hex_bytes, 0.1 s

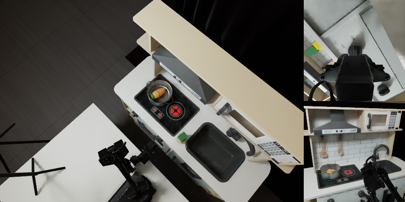R 1 1053 108, 72 7 69, -43 82 36, 27. Camera 993, 0 95 30, 100 1 0

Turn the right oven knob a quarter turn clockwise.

7F88008008077EC80476A
